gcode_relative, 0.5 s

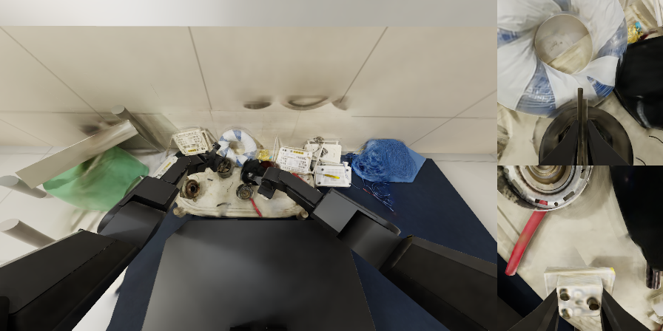R 452 -63 93, -1 -1 -100, 87 -50 0, 33. L 630 165 120, 55 -54 -63, -71 -71 -1, 7. Base. Camera 219 23 749, 51 1 -86, 0 -100 0

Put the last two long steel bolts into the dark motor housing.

T1 G91 G1 X0.0 Y0.0 Z0.0 A0.0 B0.0 C0.0 S0.0
T2 G91 G1 X-3.9 Y0.6 Z-29.1 A0.9 B1.4 C0.1 S0.0
